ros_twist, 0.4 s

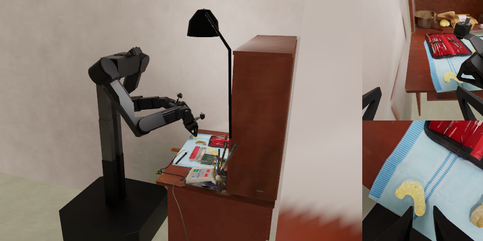R 429 119 31, 29 24 -93, 64 -77 1, 27. L 333 241 124, 93 3 -35, 2 -100 -2, 100. Camera 1010 -1656 804, -33 88 -34, 93 35 0

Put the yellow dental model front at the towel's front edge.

right_twist: {linear: {x: 0.082, y: -0.071, z: 0.044}, angular: {x: -0.08, y: 0.05, z: 0.17}}
right_gripper: {position: 0.032}
left_twist: {linear: {x: 0.000, y: 0.000, z: 0.000}, angular: {x: 0.00, y: 0.00, z: 0.00}}
left_gripper: {position: 0.099}
